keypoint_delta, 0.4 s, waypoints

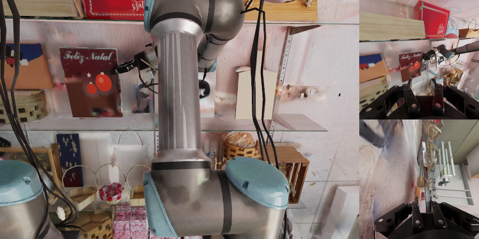R -292 189 1035, -94 34 6, -3 8 -100, 30. L -476 83 670, 40 39 83, 90 1 -43, 58. Camera 418, 1 38 93, 100 -2 0

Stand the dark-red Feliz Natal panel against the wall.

R494501496529503565494496560 L500500500496500502504500498
